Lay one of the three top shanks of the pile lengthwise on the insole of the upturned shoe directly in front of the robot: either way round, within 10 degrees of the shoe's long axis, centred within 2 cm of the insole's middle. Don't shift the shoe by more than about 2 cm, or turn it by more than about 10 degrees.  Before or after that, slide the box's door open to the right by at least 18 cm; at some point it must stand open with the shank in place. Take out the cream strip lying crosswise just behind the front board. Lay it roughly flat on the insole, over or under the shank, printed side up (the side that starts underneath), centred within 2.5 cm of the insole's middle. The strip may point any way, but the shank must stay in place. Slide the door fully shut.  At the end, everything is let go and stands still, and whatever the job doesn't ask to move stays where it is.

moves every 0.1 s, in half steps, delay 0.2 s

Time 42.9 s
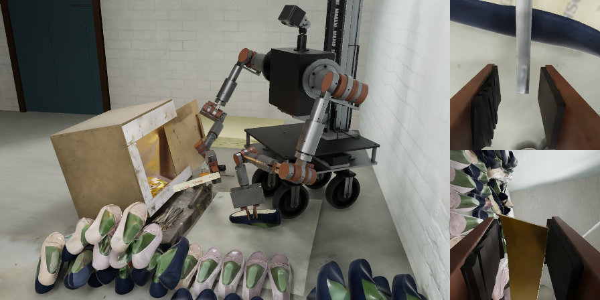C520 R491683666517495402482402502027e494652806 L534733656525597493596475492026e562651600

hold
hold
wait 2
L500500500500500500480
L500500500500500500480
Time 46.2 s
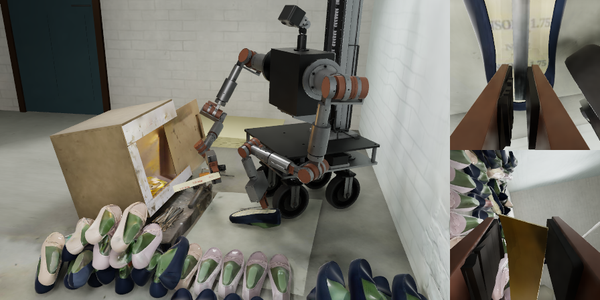C520 R491683666517495402482402502027e494652806 L548725667537593498539486591008e585664625

L501502496
L500500500500500500512
L500500500500500500512
hold
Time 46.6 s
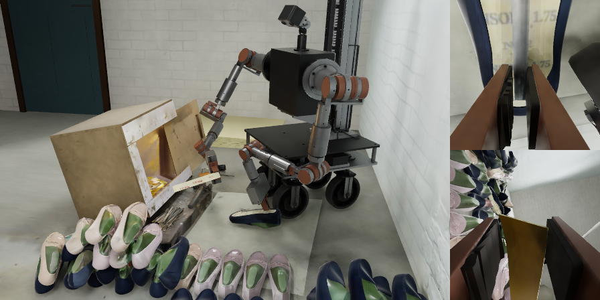C520 R491683666517495402482402502027e494652806 L550727666537593498539486591012e585664622

hold
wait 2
L496488501
L491476501
L469462491506494500530
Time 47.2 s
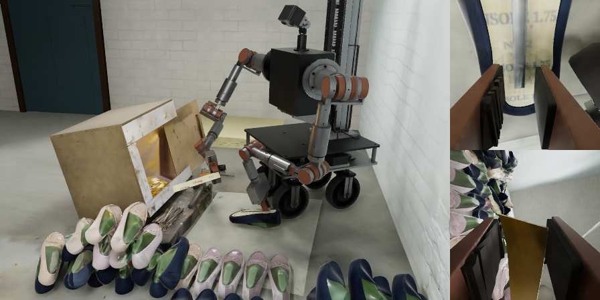C520 R491683666517495402482402502027e494652806 L550726666538593498540486591020e585664622

L452450480510488502530
L427450461520476503510e465486449
L412454449528468504500e464482434
L405452444528466504500
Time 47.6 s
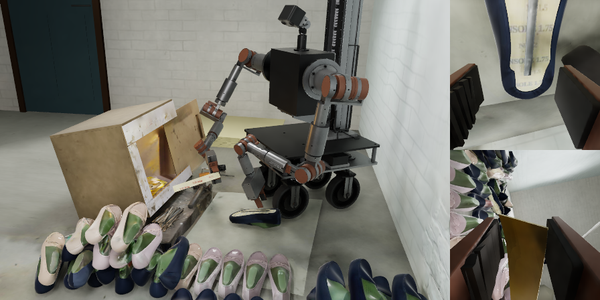C520 R491683666517495402482402502027e494652806 L542717664537593507533480592050e581662620

L405452446529466502500
L399450455531464503500
L398448465531464503500
L398446471533462503500
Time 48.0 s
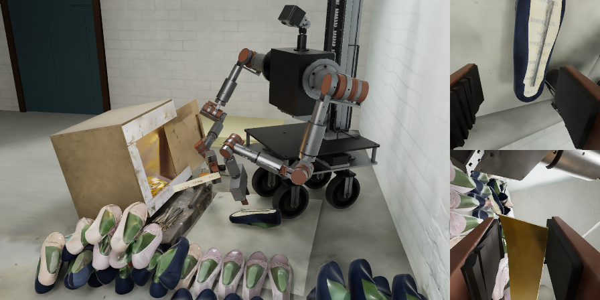C520 R491683666517495402482402502027e494652806 L522707653529588536510459591050e574658610

L396446477533462503500
L394444483533462503500
L393442489533462503500
L393442489535462504500
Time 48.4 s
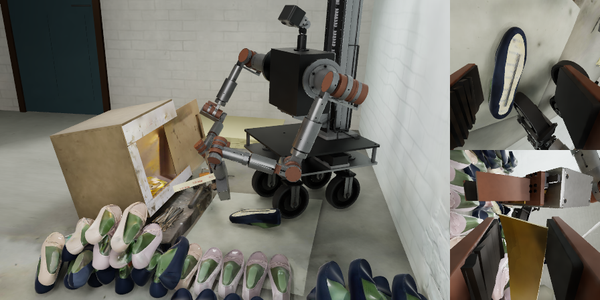C520 R491683666517495402482402502027e494652806 L499695648513576563487438577050e565653606

L393444491535462504500e467474490
L411464506527468501500e475480497
L430482523521478501500
L461500531510490502500
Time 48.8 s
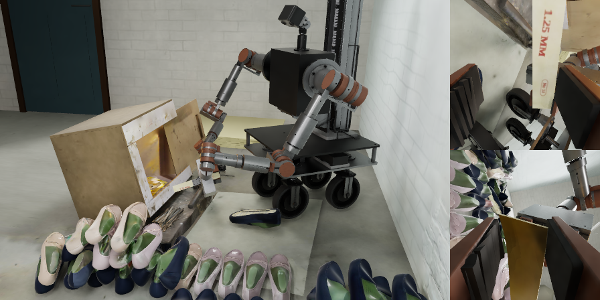C520 R491683666517495402482402502027e494652806 L476684646490558581470420553050e558648605

L488516534
L497510520
L501502504
hold
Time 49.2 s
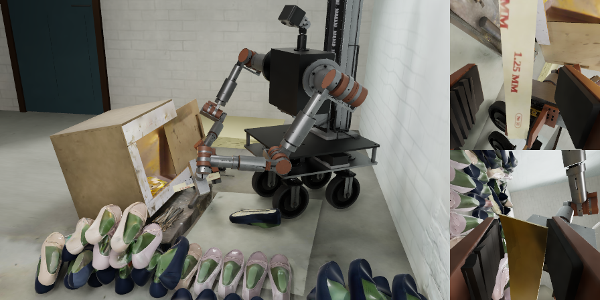C520 R491683666517495402482402502027e494652806 L468684652483551584467417544050e556646608

hold
hold
L498512516500500500492
L495526532500500500492
L497524533
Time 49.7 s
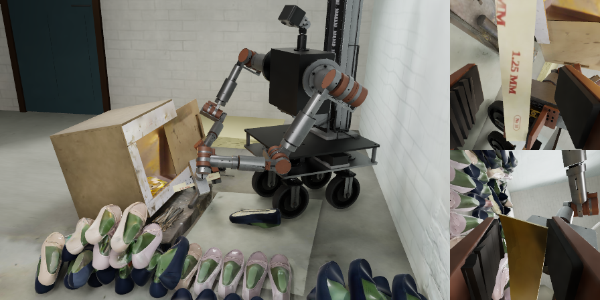C520 R491683666517495402482402502027e494652806 L468684653483551584467417544047e555646609

L497516526
L497508514
hold
L500500500498500499480e503502491
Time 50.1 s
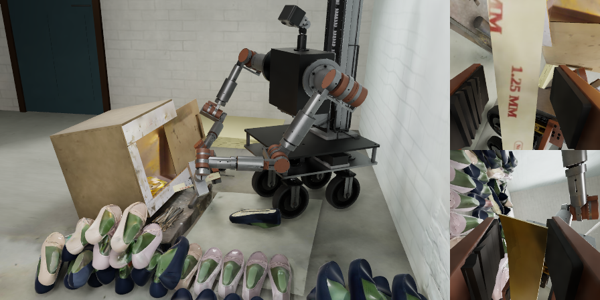C520 R491683666517495402482402502027e494652806 L467688658483551584467417544043e555646611

L503500499498500499480e503502491
L503502499500500500493
L500500500500500500494
L500500500500500500494
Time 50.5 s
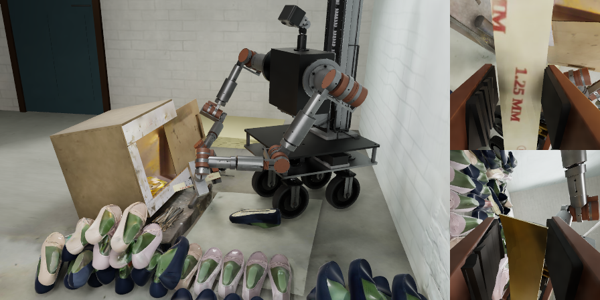C520 R491683666517495402482402502027e494652806 L467689659484553584468417546029e555646611

L500500500500500500494
L500500500500500500504
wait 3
R500498500500500500514
R500500500500500500514
hold
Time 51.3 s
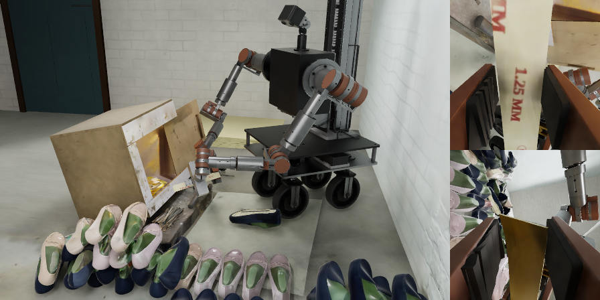C520 R491683666517495402482402502031e494652806 L467689659484552584467417545029e555647611

hold
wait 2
R497500514 L504488482
R495500526 L507476462
R494512530510510495500 L517484464496504501500
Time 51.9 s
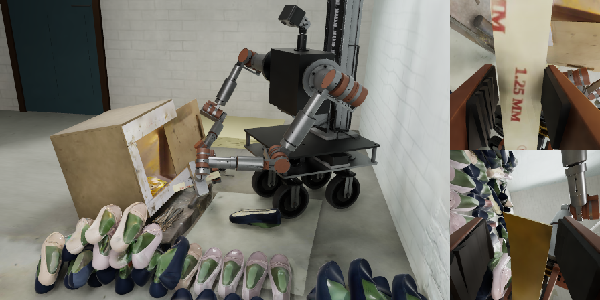C520 R491683667517495402482402502040e494652807 L467688658484552584467417545029e555647610

R495522530521520489500 L525494471491508501500
R503532520535532481500 L543510486483516500500
R508538503546544474500 L558524498478522501500
R513544500551546472500 L565532502477524500500
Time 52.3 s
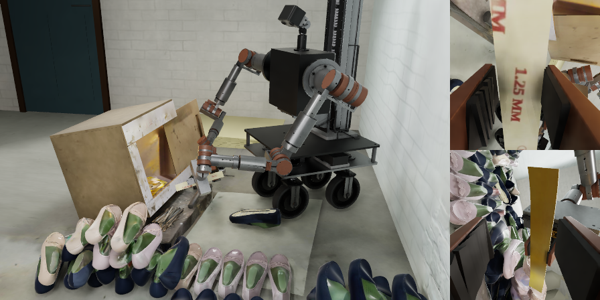C520 R487687672504507400475403492040e492652815 L472685652488556582470419551029e557647607

R510538495551548472500 L569536508475526499500
R506528502543546475500 L571538511474528501500
R506524513536542477500 L569538510474528501500e522514491
R502522530527540478500e546522466 L568538512475526499500e522514493
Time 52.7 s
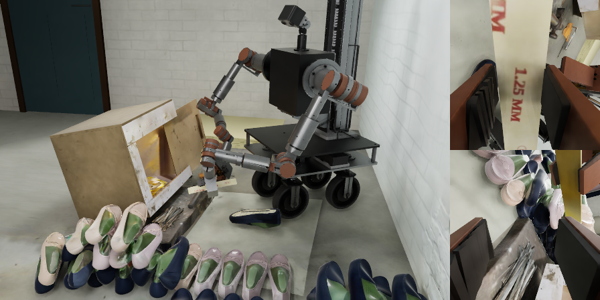C520 R488697674473546415449419472040e487648810 L487692653502570571482431570029e561650606

R491520548522540480500e550528484 L569538516472526501500
R487520565517540483500 L567538520474526501500
R485518576514538486500 L565538521477526500500
R479516588510538489500 L563540525475526499500
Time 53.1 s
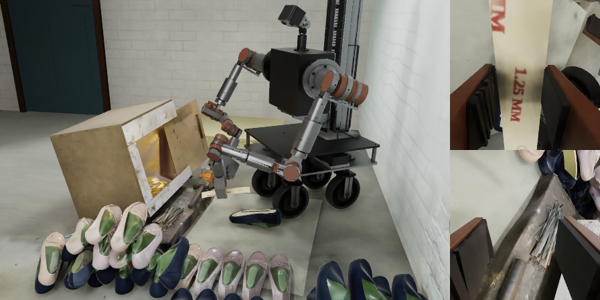C520 R487702683459567438428434476040e495652803 L501701655515584553498447585029e566653606

R474512595507536492500 L562540529475526499500
R473508603502534494500 L560538533477526500500
R470506612499534497500 L560540535477526500500
R467508620496532499500 L560540535477526500500
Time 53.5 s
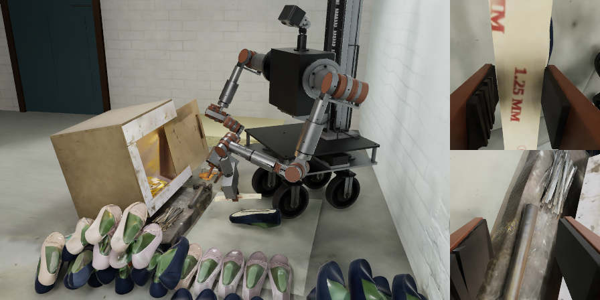C520 R482705702449574456419442495040e500655810 L515710660523592532515464592029e569656610

R465506626496532501500 L557540536477526500500
R466504628493532502500e523506596 L557540536477526500500e498502529
R469502627490534503500e525500596 L559538536476526502500e500502534
R474502629490536503500 L544530526480520501500
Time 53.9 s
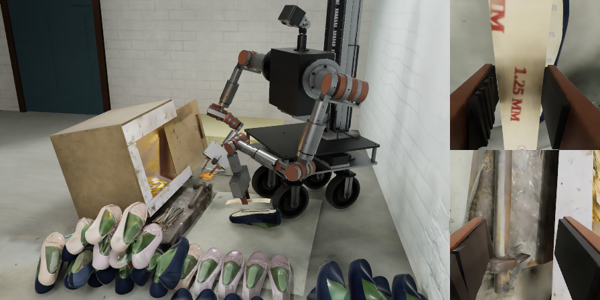C520 R474705728440573468420442518040e502657827 L527718667527596509534481592029e570658617

R477500628488536504500 L531520520487514500500
R481496627485536507500 L516510510494508500500
R486494627481538510500 L503502503
R491492624476542513500 Le512506513
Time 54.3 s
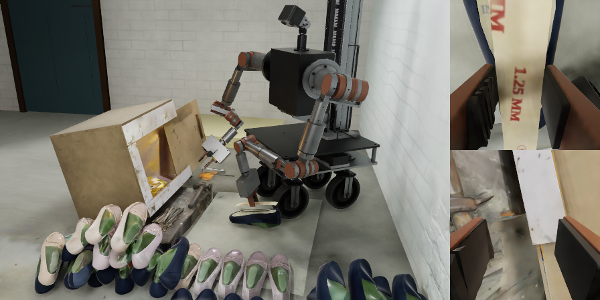C520 R468704756430568479431443545040e508656847 L536724673527596494546493589029e571659623

R497490625476542513500 Le513506516
R507486622470544517500e547478568
R512480619465548521500e555478560
R521476618461550524500
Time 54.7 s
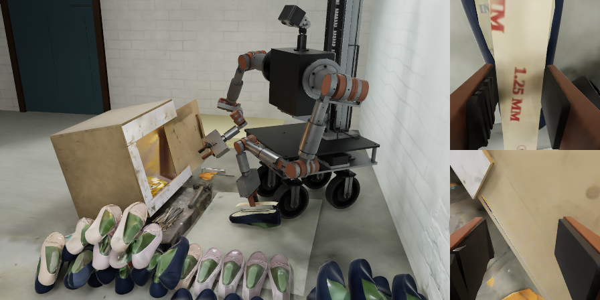C520 R466701783418556492458449575040e519653865 L536724673526596493547494588029e572659625

R532476616458552527500
R533472614456554529500
R534474617456554529500
R525480588467540522500e533490514
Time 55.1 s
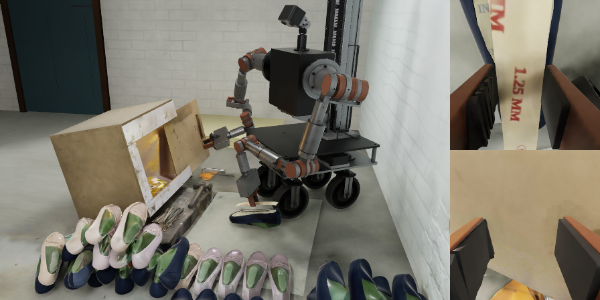C520 R470695809408538512501474597040e533649875 L536724673527596493546494588029e572659625

R519488560478526513500e509492510
R506494525489512507500 Le508504507
R503500503 Le508504507
hold
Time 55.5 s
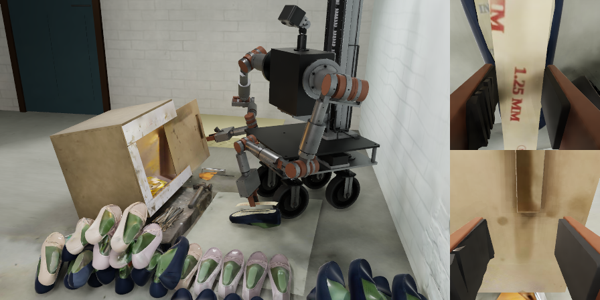C520 R475691825409530529530499595040e541647878 L536724673526596493547494588029e572659625

hold
hold
R478500509501500504500 L501524503497496501500
R456500516502500507500 L501546503495494502500
R458500515 L504538499
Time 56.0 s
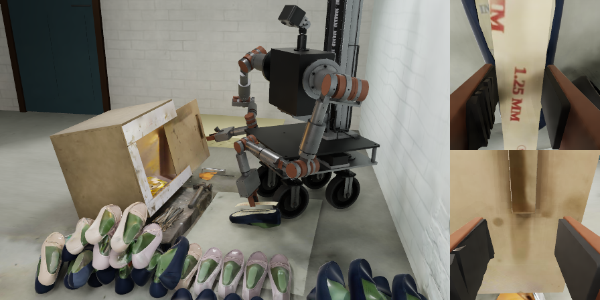C520 R474691826409529530531500595040e541647878 L536725673526596492546494589029e573660626

R469500510 L502524501
R483498505501500503474e476496502 L500512500
R497498501501500503474e483500500
R499500497500500500492
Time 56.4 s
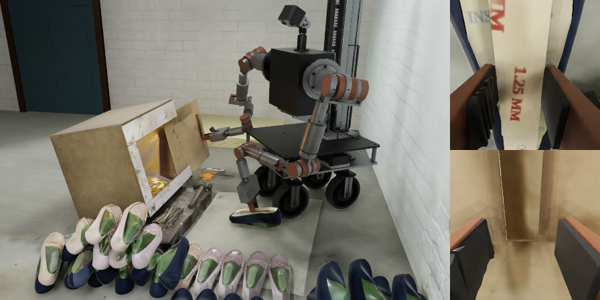C520 R467691829408526530531500595031e536646879 L536732673526596492543496590029e574660627

R500500500500500500494
R500500500500500500494
R500500500500500500494
R500500500500500500504 L500500500500500500515
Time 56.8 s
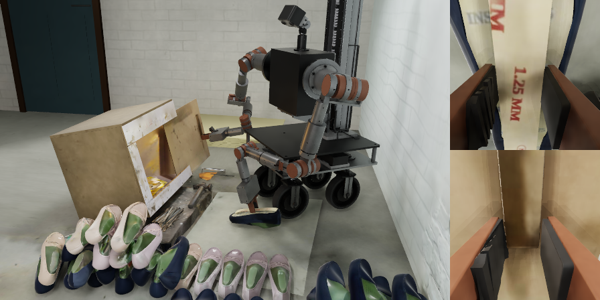C520 R466691829408525530531500595022e534646879 L536732673526596491544496590029e574660627

L500500500500500500515
hold
hold
hold
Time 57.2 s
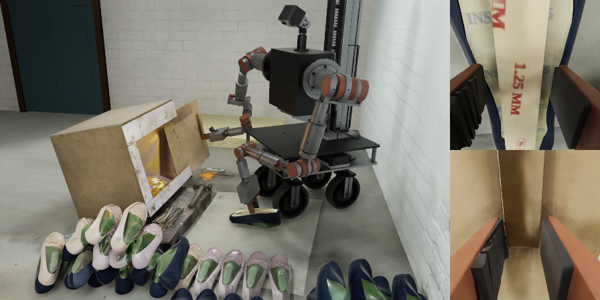C520 R466691829408525530531500595022e534646879 L536732673526596491544496590043e574660627

hold
R494500481499500497500
R488500462498500495500
R476498421496500488500 L494480500
R464498387494500481500 L487460502
R460496375491500478500 L476462485506500502500
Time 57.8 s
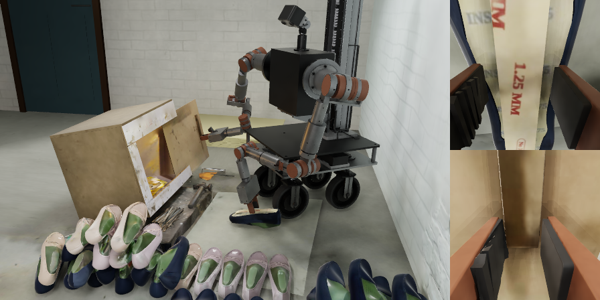C520 R465691823409529530531499595022e532649874 L536732673526596491544497590043e574660627

R457494372491500478500e447544389 L469468468510500502500
R457494372492500480500e443536381 L462474448513498500500
R456492369491500484500 L457478437517498500500
R458494370492500487500 L454478432517500500500
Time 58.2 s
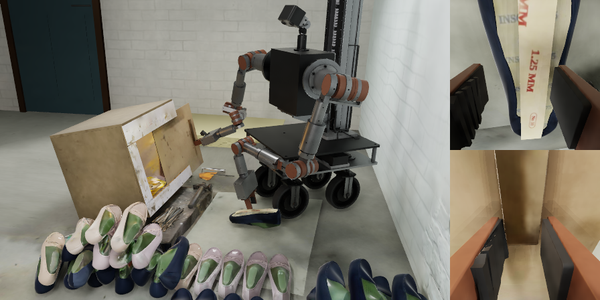C520 R457691797416545529532498595022e525659852 L532724669526596496544492589043e572659623

R458494370493500489500 L454478432515500501500
R461494379495500492500 L463482448511498500500
R464494389496500494500 L475488463508498501500
R472494418498500495500 L487494483
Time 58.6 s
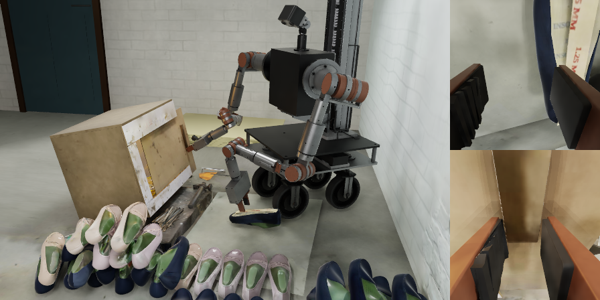C520 R448691770421555527531498595022e518663826 L522720655526596508544481588043e569657611

R483494443 L497498497
R491498473
R498500493
hold
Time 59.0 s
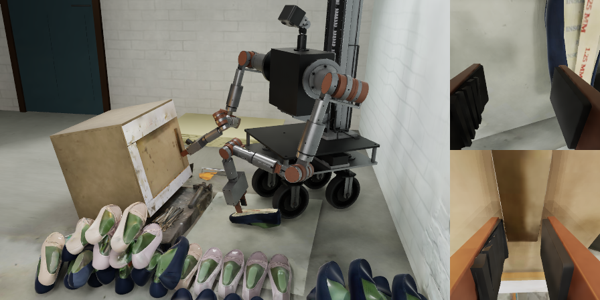C520 R444691755423558526531498595022e514662810 L520719652526596511543478588043e569656608

hold
R500500500498500499517
R501500498498500499517
R500500500500500500505
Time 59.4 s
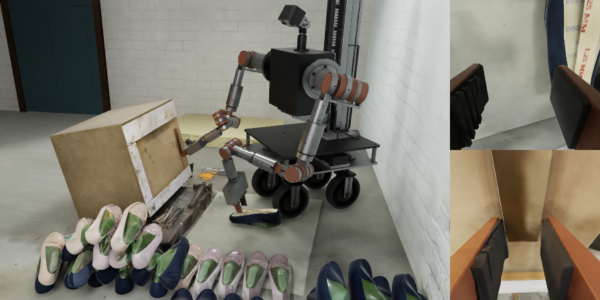C520 R443691754423558526531498595027e514661810 L520719652526596511543478588043e569656608

hold
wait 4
R529496491
R557494483
R565496479
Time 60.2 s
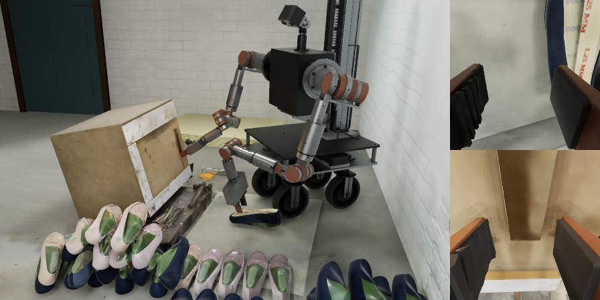C520 R444690754423558526531499595038e515662809 L520719652526596511543478588043e569656608

R565496479
R537498486
R510500495
hold
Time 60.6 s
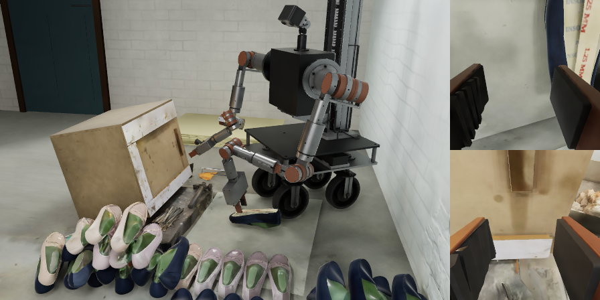C520 R457689750423559526531499595038e521662806 L520719652526596511543478588043e569656608

hold
hold
hold
hold
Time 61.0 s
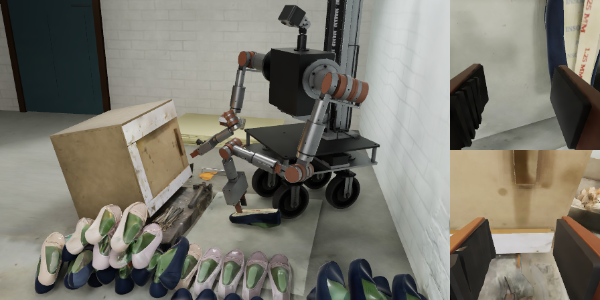C520 R458689749423559525530499595038e522662805 L520719652526596511543478588043e569656608

hold
hold
hold
hold
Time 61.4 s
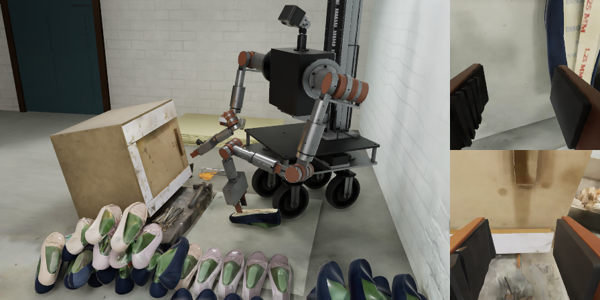C520 R458689749423559525530499595038e522662805 L520719652526596511543478588043e569656608

hold
hold
hold
hold
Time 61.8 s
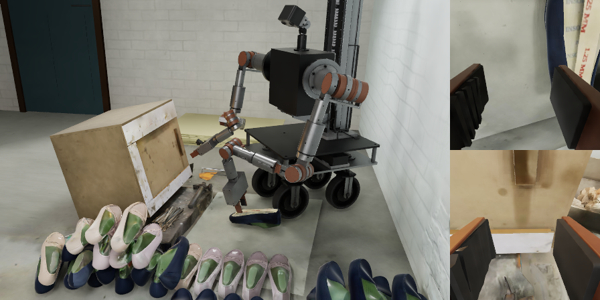C520 R458689749423559525530499595038e522662805 L520719652526596511543478588043e569656608

done
